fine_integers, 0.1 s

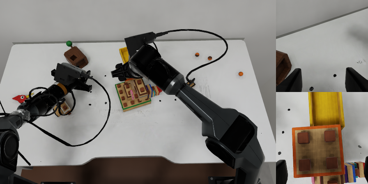R 382 14 247, 47 14 -87, 26 -97 -1, 77. L 439 221 153, 80 -39 -45, -45 -89 -3, 45. Camera -1 4 850, 44 0 -90, -2 -100 -1
38157,1388,24669,-29393,-3858,-7717,7662,43859,22139,15311,24341,-5994,15081,4548

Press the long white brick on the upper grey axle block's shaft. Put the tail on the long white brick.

37820,-1781,25615,-29778,-2221,-7351,7716,41939,22747,14853,25404,-4433,14045,4598
